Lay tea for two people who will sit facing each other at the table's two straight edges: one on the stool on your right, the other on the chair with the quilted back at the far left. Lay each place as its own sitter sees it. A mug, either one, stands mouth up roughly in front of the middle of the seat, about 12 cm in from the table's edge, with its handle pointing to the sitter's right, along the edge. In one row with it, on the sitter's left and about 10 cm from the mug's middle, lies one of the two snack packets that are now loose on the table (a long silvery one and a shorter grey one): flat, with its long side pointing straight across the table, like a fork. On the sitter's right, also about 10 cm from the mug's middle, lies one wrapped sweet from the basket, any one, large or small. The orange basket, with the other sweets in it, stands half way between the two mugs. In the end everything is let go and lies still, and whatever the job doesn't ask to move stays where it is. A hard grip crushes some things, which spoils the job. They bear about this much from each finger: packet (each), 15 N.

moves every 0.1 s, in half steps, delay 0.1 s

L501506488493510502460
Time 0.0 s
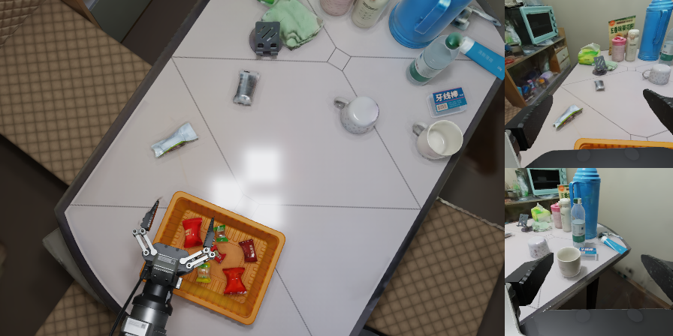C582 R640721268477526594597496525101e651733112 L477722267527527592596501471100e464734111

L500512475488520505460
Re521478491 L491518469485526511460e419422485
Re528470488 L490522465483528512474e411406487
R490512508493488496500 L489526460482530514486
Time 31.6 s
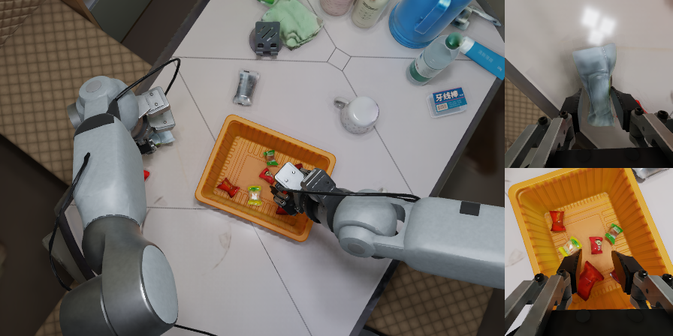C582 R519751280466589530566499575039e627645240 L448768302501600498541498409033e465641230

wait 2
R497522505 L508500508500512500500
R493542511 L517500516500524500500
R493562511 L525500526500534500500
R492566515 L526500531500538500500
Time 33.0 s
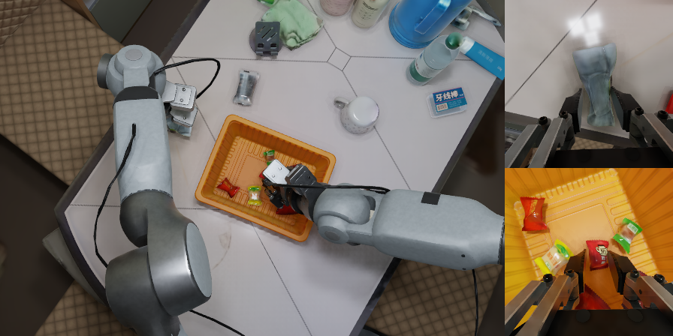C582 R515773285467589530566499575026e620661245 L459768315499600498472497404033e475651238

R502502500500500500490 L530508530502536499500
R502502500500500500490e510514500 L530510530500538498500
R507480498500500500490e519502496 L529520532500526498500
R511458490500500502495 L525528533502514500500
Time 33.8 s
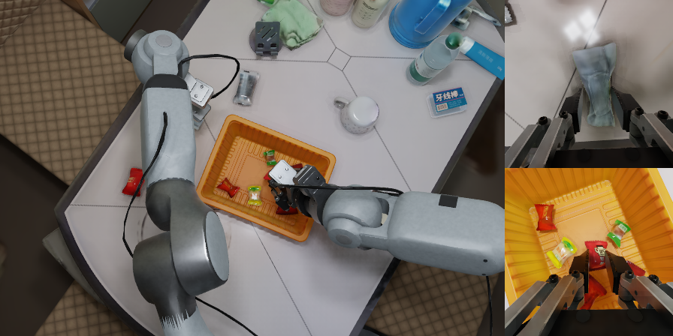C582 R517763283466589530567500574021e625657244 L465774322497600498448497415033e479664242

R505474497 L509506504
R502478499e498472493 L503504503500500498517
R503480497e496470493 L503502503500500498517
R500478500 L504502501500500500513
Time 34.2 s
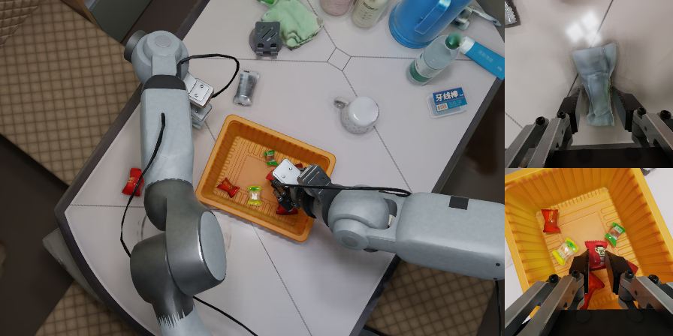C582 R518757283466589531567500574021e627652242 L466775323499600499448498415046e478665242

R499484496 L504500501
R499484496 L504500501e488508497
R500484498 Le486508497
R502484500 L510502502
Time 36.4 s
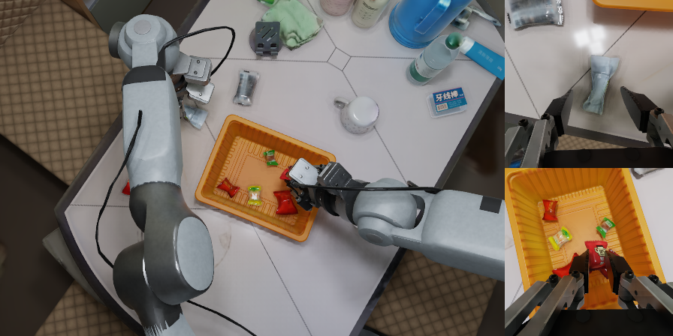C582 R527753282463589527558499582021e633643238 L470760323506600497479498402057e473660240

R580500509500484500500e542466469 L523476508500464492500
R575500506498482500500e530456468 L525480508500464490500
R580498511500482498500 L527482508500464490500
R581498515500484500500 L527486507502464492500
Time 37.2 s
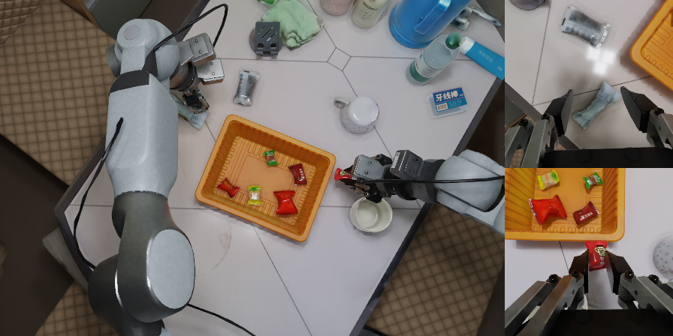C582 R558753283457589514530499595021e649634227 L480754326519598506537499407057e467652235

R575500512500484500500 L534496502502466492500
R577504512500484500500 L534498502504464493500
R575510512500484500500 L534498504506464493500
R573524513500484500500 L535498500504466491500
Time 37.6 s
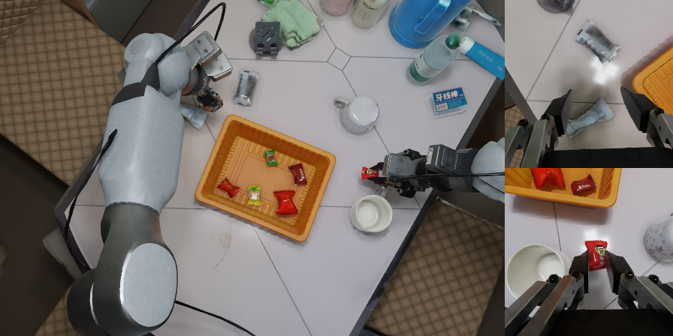C582 R570754284456589509518499598021e654635224 L485754328521597514558499419057e463648232

R565536512500484500500 L536498503504466491500
R554552507500486500500 L534498504506464493500e493478488
R542558506500486500500 L534498502505468495500e500474490
R526540502498492500500 L515502495502482500500
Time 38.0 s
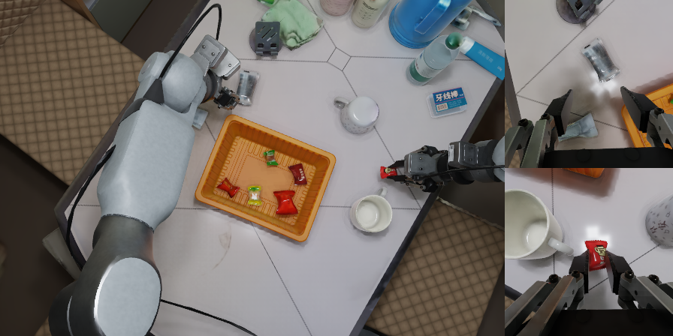C582 R581761285455589504505499600021e656639224 L492753330522595523578498437057e459646229

R516534504 L515502497502484499500
R507534504 L516500504505478497500e509478496
R508538502500498500500 L520498503505480497500e518470500
R506528501e504524507 L506500499504488501500
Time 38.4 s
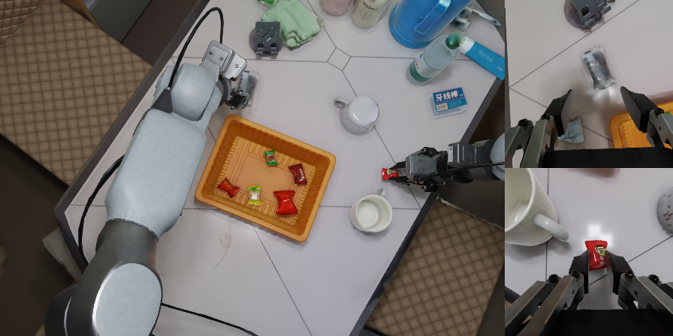C582 R584769285455589502503499600021e656644227 L496754330520594529586497449057e459643228

R505520503e505520503 L508500502504484501500
R501514502 L514500503504478499500e520478503
R503512503 L522500501505480497500e530470505
R503510503 L506500501504488501500
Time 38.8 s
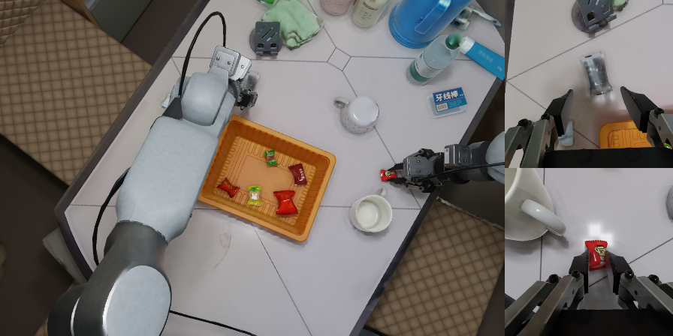C582 R584773285455589501502499600021e656647228 L499754331516592535593498463057e462639228

R503504505500500500514 L502502500502486500500
R501502504500500500511 L509500504504482501500e524482504
R501500502500500502508 L520498503504482499500e532478506
L508498500502490500500
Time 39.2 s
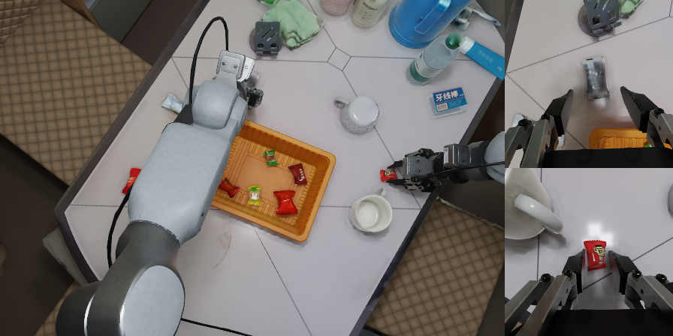C582 R584774285455589501502499600031e656647229 L501754331513592538596497473057e465636229

L496500501
L495500503
L495498503
L495498503
L495500503
hold
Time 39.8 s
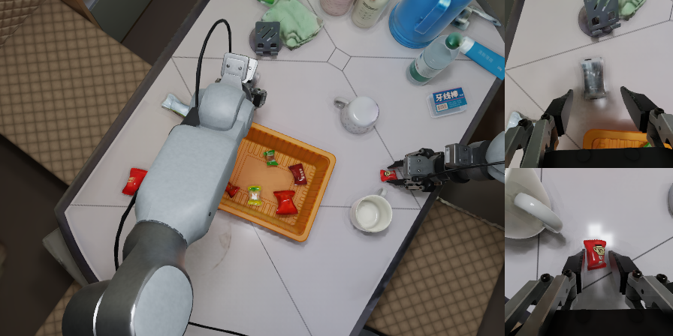C582 R585774286455589501502499600032e656648229 L501754331512592538597498475057e468635229

hold
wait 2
R500474500 L502518509
R500450500 L506538518500496500500
R495430511503502497540 L508550518
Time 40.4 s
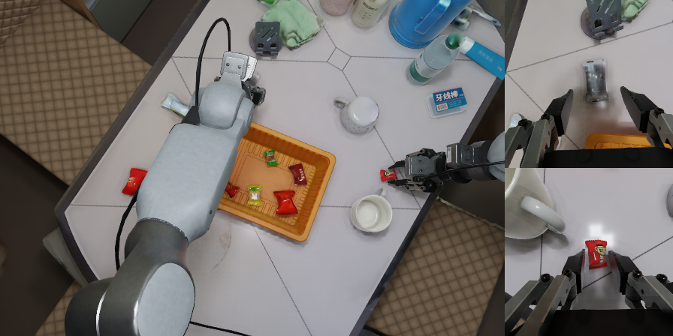C582 R585771285455589501502500600032e656646228 L501756333511591539597498476057e468636230

R489428518501504496540 L508546516500496500500
R487426521501502496540 L505540515e526522521
R483438537501502494539 L506548516e527530523
R479446553501504494528 L502558517
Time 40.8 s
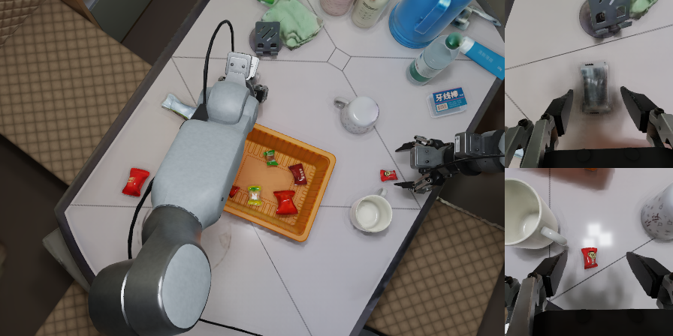C582 R583756290457590502505500600085e655639226 L503766337511591540598498479057e473643235

R485470537501502496515 L500540510
R486480542503504497500 L501530504500498502495
R480484551499504494500 L500526510500498500495
R470484565499504494500 L503524503498500500490
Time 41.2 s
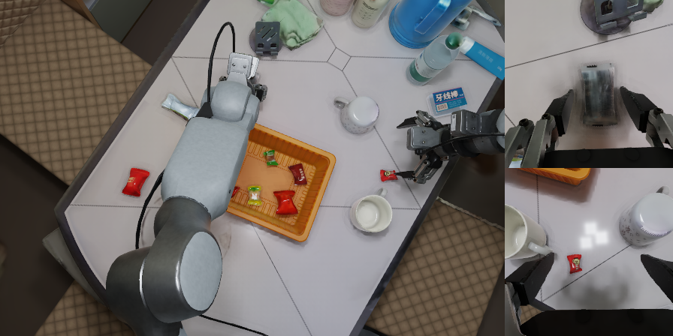C582 R580752297460591503507500600100e650638228 L502772339509591540598499480055e475647238

R473490572501506494500e452522536 L502510500500500500490
R477494571501506494500e453528534 L504500501500500500490
R473494572501504494500 L504502499500502500490
R473492568501504494500 L504502499500502500490
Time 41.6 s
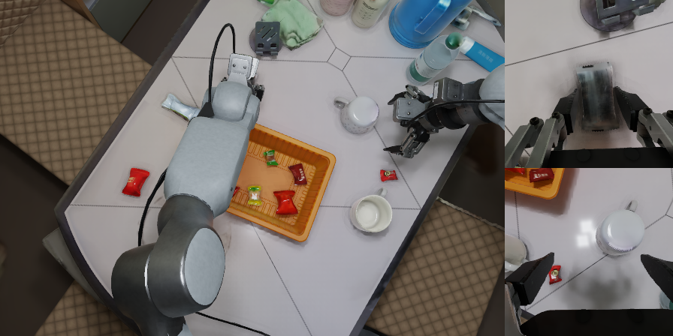C582 R575750310463593504511500599100e640641235 L502774339509591539598499480042e476649239

R477494562501506494500 L502502499500500498490
R489496538 L502474499500500498490
R494498515 L501448496498500500490
L501424502500500500495
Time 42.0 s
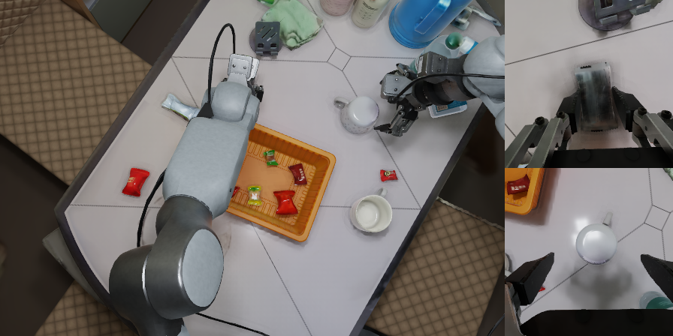C582 R571749319466594505513499599100e631645239 L503772338510592539598498479037e476648238

Re510512500 L501426504502500500495
Re510512500 L501440502502500500495
L502452500500500500505
L500468500
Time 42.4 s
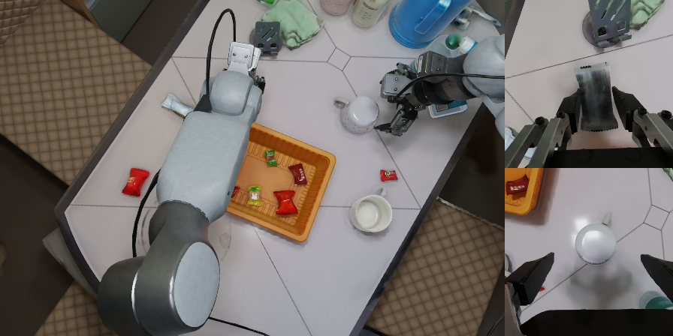C582 R571749319466594505514500599100e632646239 L503758339509592539598499480037e475640235

L500472502
L500476498
L502476500
L500480500
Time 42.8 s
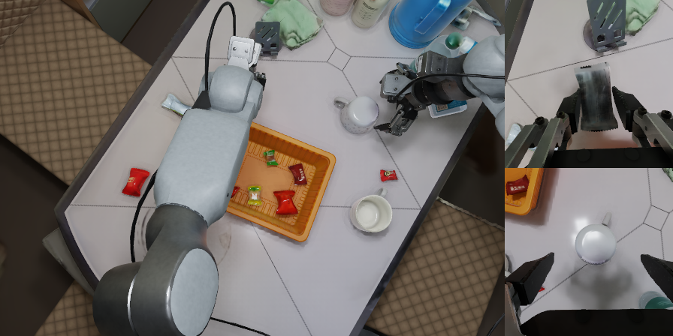C582 R571749319466594505513499599100e632646239 L503754339509592539598499480037e474637233

L500484500
Re510512500 L500482500
Re510512500 L500482500
L500484500
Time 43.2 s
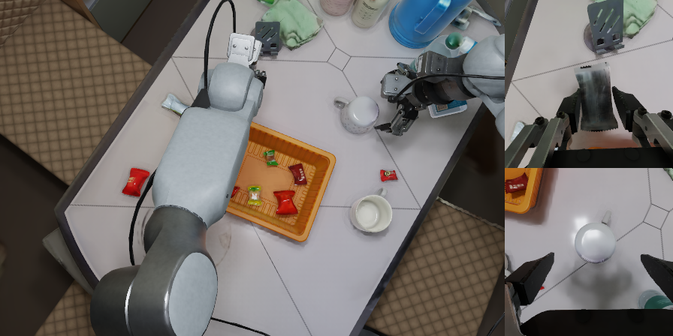C582 R571749319466594505514499599100e633647240 L503751339509592539598499480037e474636233

L500492500
Le506492499
Le508492500
hold
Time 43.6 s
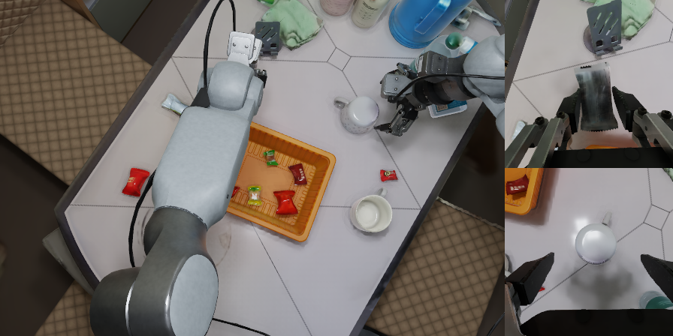C582 R571749319466594505513499599100e633647240 L503750339510592539598498480037e475635232

hold
hold
hold
hold
hold
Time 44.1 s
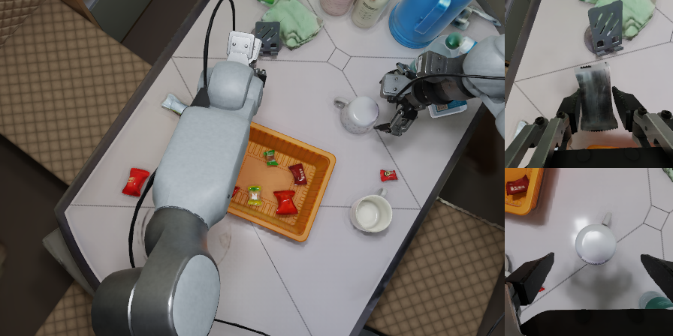C582 R571749319466594505513499599100e633648240 L503750339509592539598499480037e475634232

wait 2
R496524501 L509500480500510500500
R491550502 L516500459500522500500
R485568501 L519500439500528500500
R483570502 L521502431500530500500
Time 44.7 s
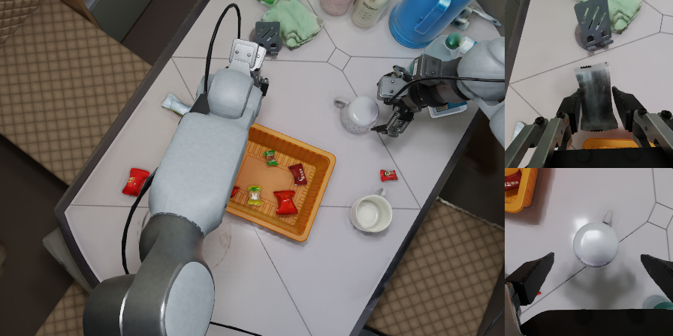C582 R570755319466594505514499599100e633651241 L505749334513591539595499469037e473632230

R485558505 L524502426498532500500e492462471
R487548503 L526502428498532500500e498464475
R491524504500500500495e501528504 L521502431500532502500
R495506503500500500495e506518501 L523502429498532500500
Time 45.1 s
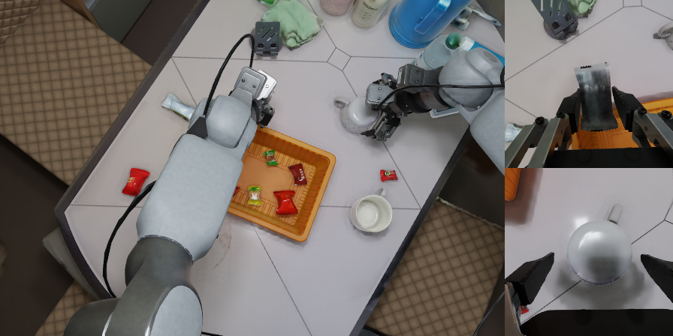C582 R568766319467594505513500599100e630658243 L510749320522591535586499448037e471625224

R495496505501500502490 L526502428498532500500
R501498504502500500490 L525500432500530500500
R499500504500500500490 L527500430498530500500
R500500502500500500490 L527502430498532500500
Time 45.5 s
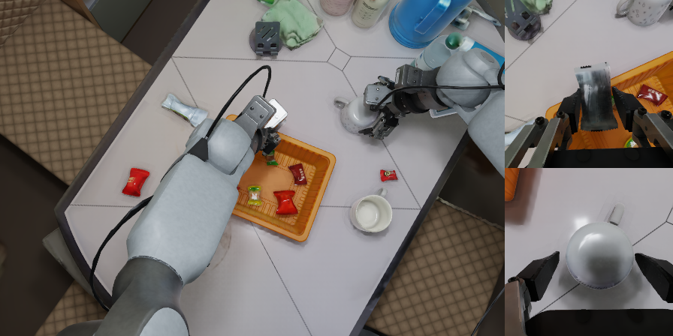C582 R568766320467594505513500599089e631660243 L515749306529591528571499430037e468621220

R500500502502500500490 L528500435500532500500
R498500500500500500490 L530502433500532500500
R500498500500500500490 L532500434498532500500
R500500502500500500490 L532500434498532500500
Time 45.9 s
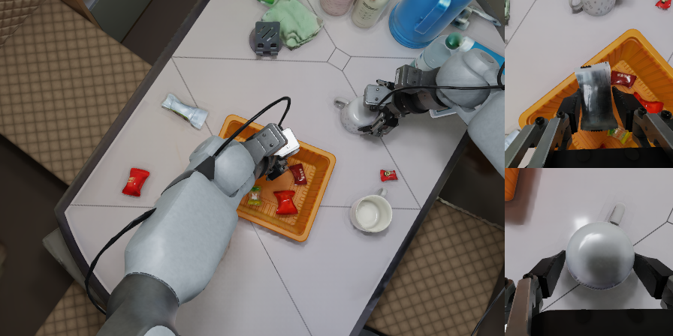C582 R568766320467594505513500599074e631660243 L522750291536592519550499413037e466618216

R498480500500500500490e511498496 L531500438500530500500e487496487
R498458500500500500490e514488495 L534502436500530500500e486498488
R495442503501500502495 L542498436499532498500
R499440506501500502495 L544498437500534498500
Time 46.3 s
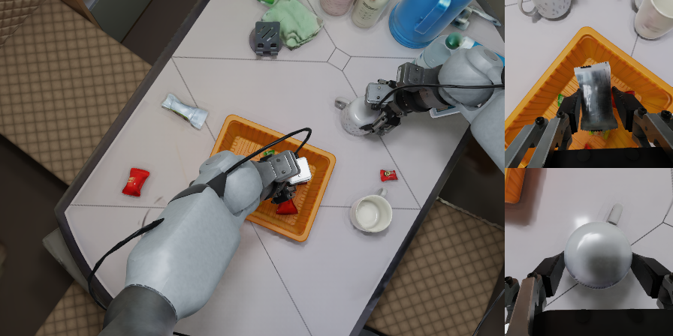C582 R567762319467594505513500599073e632659243 L528750280538592512532499405037e465617214

R500464502500500502495 L543498440500532500500
R501486502500500500505 L544498438500532500500
L547498443500534500500
L549500442500534500500
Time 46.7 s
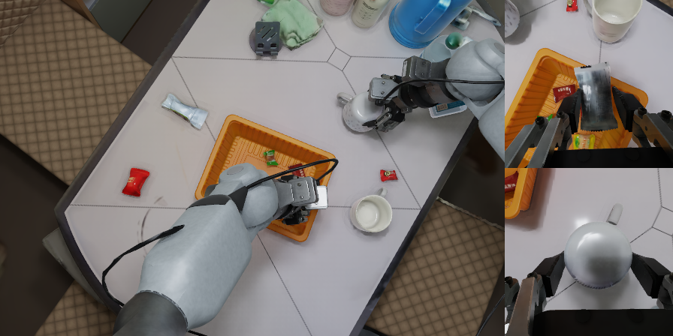C582 R567756319466594504513500599073e633656242 L536750268540592503509499400037e467616214

R500496502 L550500444500532500500e510504511
R500496502 L551500442498532500500e509506513
L552502445499532498500
L552506447500534498500
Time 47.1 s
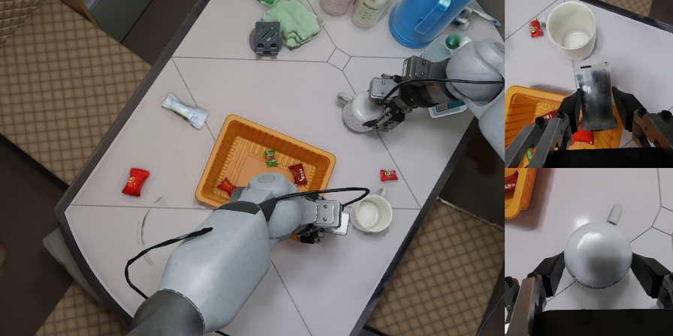C582 R567756320467594505513500599073e633656242 L545750257540592493486499401037e471616216

L548518446500534500500
L546526447500534500500
L540540452498532500500e519534540
L535550459498530500500e515548547
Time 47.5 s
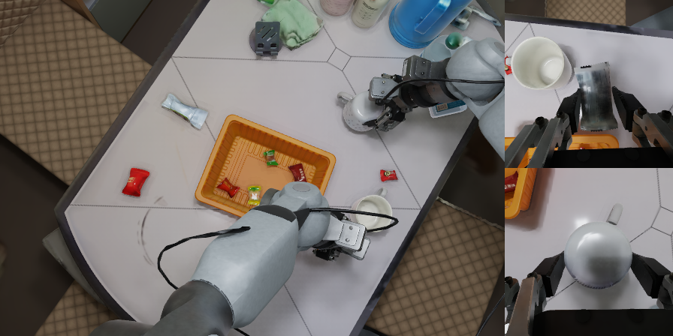C582 R567756320467594505513500599073e633655242 L554754246537592484463499407037e477617221

L527558474498524500500
L520554486500516500500
L512542495500510500500e497546530
L507534498e482546522
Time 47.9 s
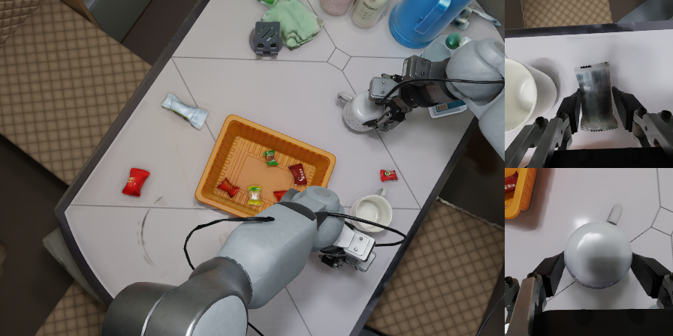C582 R567756320467594505513500599073e633655242 L557764241533592478449498414037e481625229

L508530500
L504528501
L501522502
L501520502e485528511
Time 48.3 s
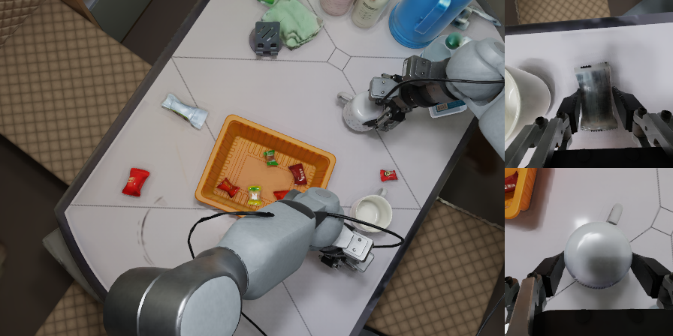C582 R567756320467594505513500599073e633655242 L558770241534591477448498415037e479632232

L501514502e480528507
L504512501
L503512505
L501516504
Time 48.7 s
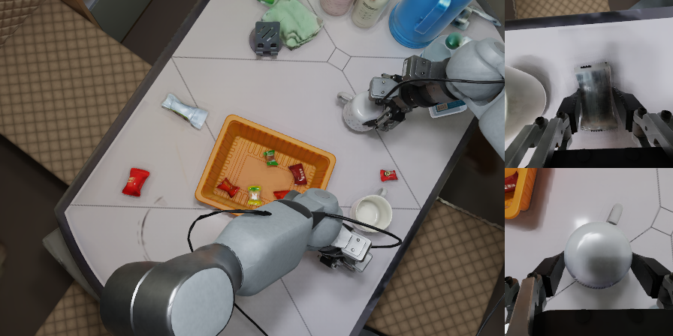C582 R567756320467594505513500599073e633655242 L558773241533591477448498415037e477636234

L501512504
L500506502500502500514e485518503
L501502504500502500514e483518502
L503502503500498498511
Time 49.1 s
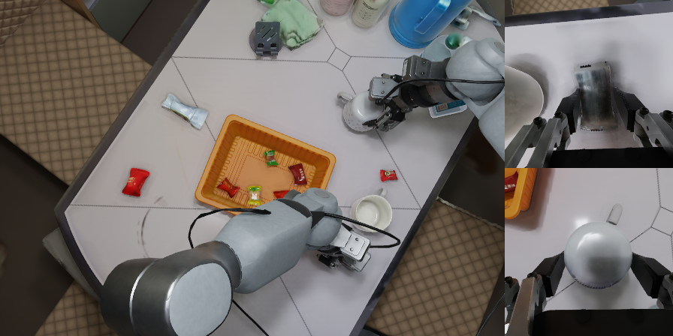C582 R567756320467594505513500599073e633655242 L558774241533591477447498415048e476638234

L503500503
hold
hold
hold
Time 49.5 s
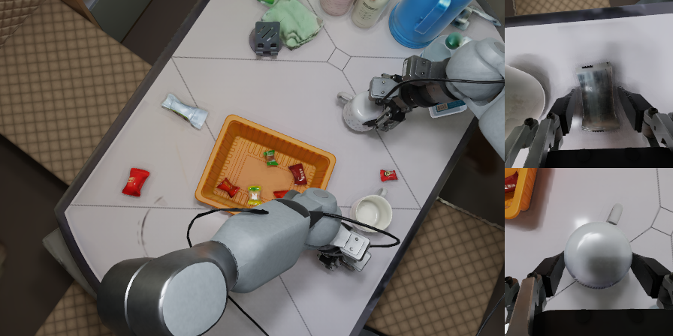C582 R567756320467594505513500599073e633655241 L558774241534591477447499415050e475639234

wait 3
R498496500510494500490 L500476500
R497490497520486501490 L500452500
R496488489522482501490 L497432505497494503500
R493488486522480501490 L492426506492486506500
R493492488516484500490 L494438509495486505500
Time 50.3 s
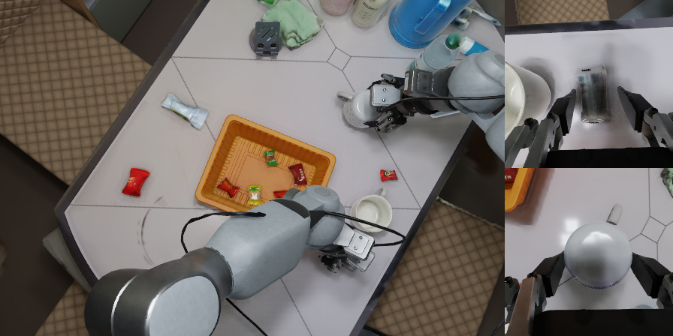C582 R567754320465592516502484599073e639651238 L557763241532591475452493413050e472633230

R495490488520484501490 L489448510490480506500e480480479
R496488491527480500490 L482450506483472510500e480484481
R495486485529478501490 L477452517483470510500
R490488483529476501490 L473454520484470508500
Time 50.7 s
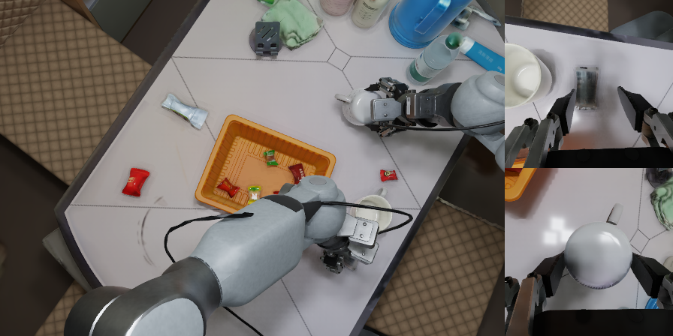C582 R566751319463588528489466593073e646648235 L554753241531591471468481407050e468629226

R490488481529476501490 L464462522480468506540
R492490484529478501490 L458468523480466506540
R492488484529478501490 L454474528480466506540
R492490484529476501490 L456476529479468503520
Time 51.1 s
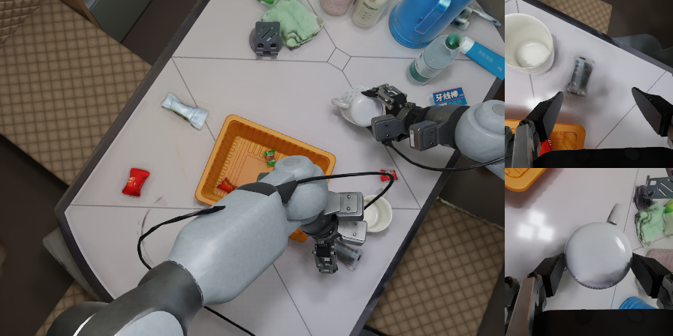C582 R564748317457581540474446580073e652645230 L547746244535587465491466407091e464628222

R490488483529476501490 L457478533479466501509
R492490484529478501490 L461480536480466499500
R490490483528478503490 L462480538478466497500
R492490482526478502490 L463482543478466497500e497500497
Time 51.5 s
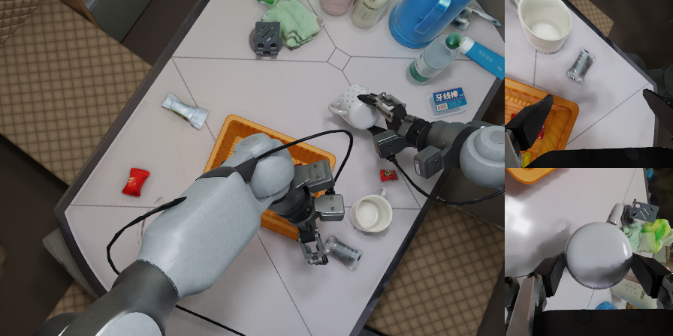C582 R562746316451572548463432564073e656644227 L541741249543581461509453412100e460629220

R492490484527478500490 L465482545481466495500e502496500
R491490486529478501490 L464484547481468495500
R490492483529478501490e524514487 L466484547481468493500
R492492482529478501490 L470486548481466491500
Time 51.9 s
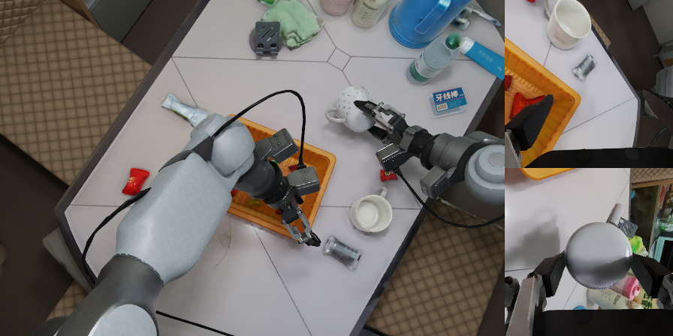C582 R561743314441560554453420538073e661645224 L534737258557572460527437427100e458630220

R490492483528478503490 L472486549482466488500e499506504
R490494483528478503490 L474486549482466488500e505504505
R492496484526478502490 L472492549484468490500
R492496484527478500490 L478488550485468486500
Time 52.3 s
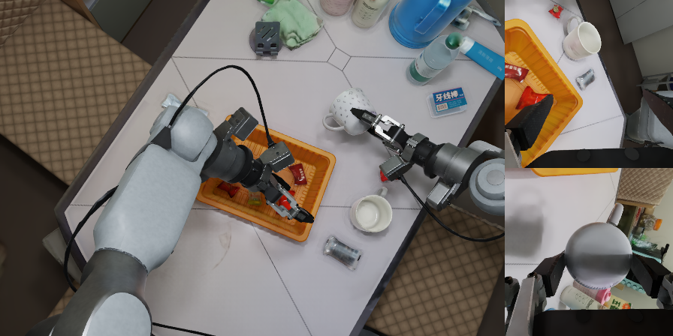C582 R558740312433549556450415514073e664648223 L531733266570562465535427441100e457633221

R493494486529478501490 L482490551485466484500
R493494486528480503490 L484492552487466485500e493516504
R495496486528480503490 L488494551488468483500e499512506
R495496486529480501490 L488496551490468483500
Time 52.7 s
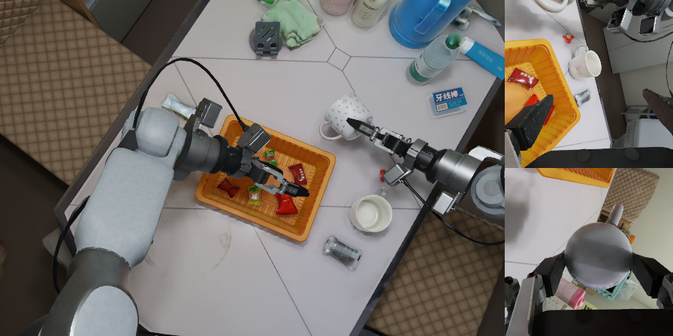C582 R556738309423537553450414487073e665650223 L529730276584549478537417458100e453638221

R496496489529480501490 L492498551490468483500
R494494490529478501490 L494496550490468481500
R494496490529478501490 L500496549494468480500
R492496490529478501490 L503498548494468480500e492516500
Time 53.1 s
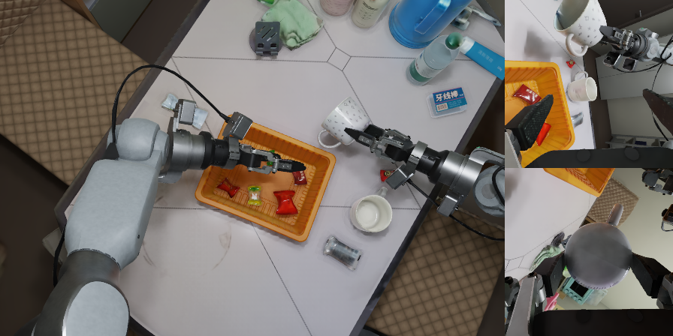C582 R554736306414524545455421458073e664653224 L528728289594534499533409474100e450643220

R491498487529480501490 L508496545495468478500e495514503
R491498487529480501490 L507504541496470481500
R496500491516488500490 L503506521498482489500
R498500493516488500490 L506504518500486490500
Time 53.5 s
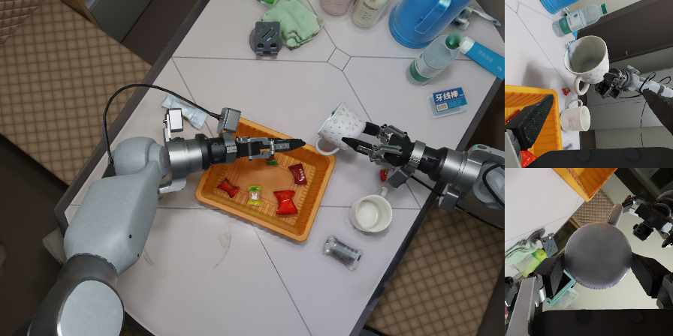C582 R552735304409517538462430440073e662656226 L529727297596523516525405481100e447646220

R492496490522484501490 L508494529501482488500
R494500492516486502490 L506502518498486489500
R494500490518484500490 L504500507499494496500e482518489
R490496489527482500490 Le482516488
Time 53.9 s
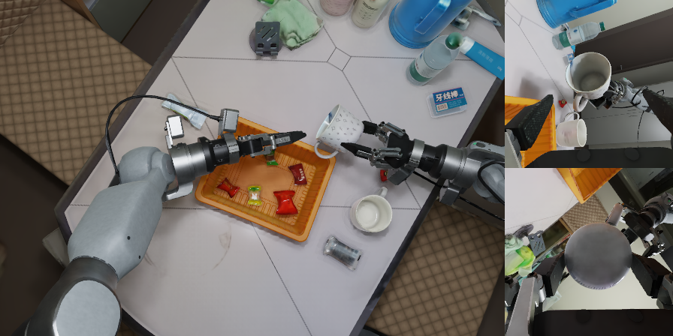C582 R551735302405513530469439427073e661658228 L530727301595516525521404484100e446649219

R493498494518488502490 L500496502
R496498493514488501490
R493496488520484501490
R492496492518486500490
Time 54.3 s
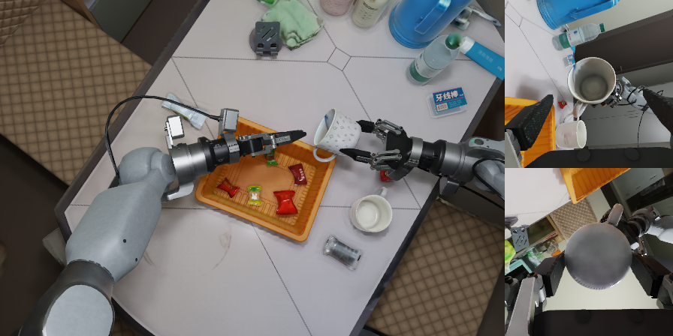C582 R549734300402508520479452415073e658660231 L530727301595516526520404484100e443651218

R494500492518488500490 Le489510493
R494498490520484501490 Le488512491
R496500493512490501490
hold
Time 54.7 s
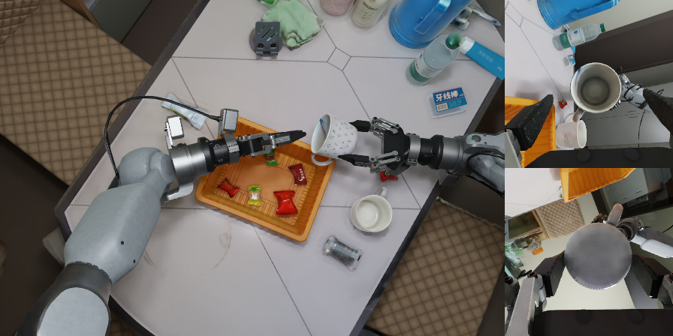C582 R548733299401507512486462409073e656662233 L530727301595516526521404484100e442651217

hold
hold
hold
hold
hold
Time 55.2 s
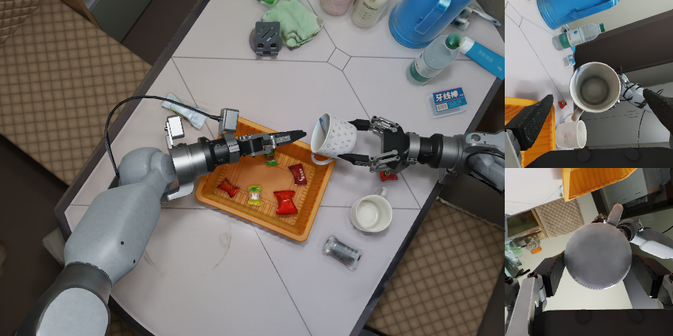C582 R548734299401506512486463408073e655662233 L530727301595516526521404484100e442652217

hold
L524506502
L546510505
L541506502
L533506502e499520506
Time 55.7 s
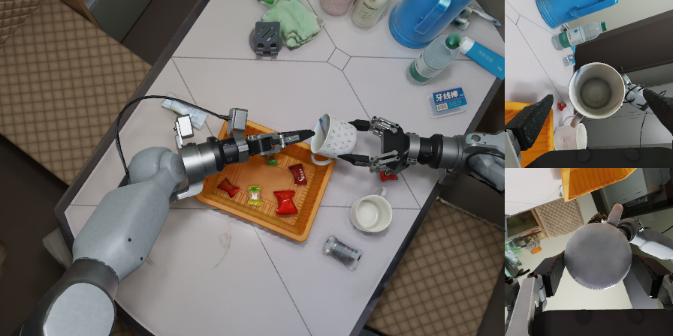C582 R548734299401506512487463408073e655662233 L535728302595516526521404484100e444652219

L532508506e495526503
L536504505
L528502505
L520502503
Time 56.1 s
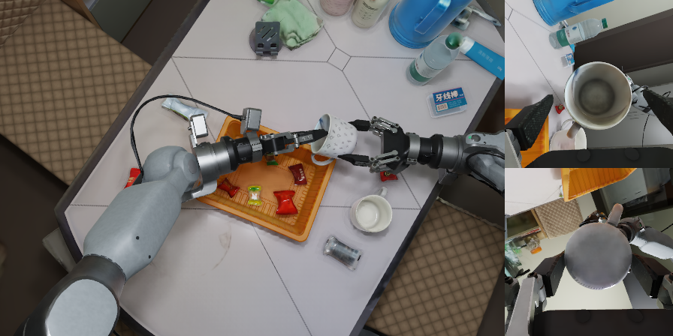C582 R548734299401506512487463408073e655662233 L541730302595516526521404484100e444656220

L516502502e494520499
L516502502e491524496
L516500502
L516500502
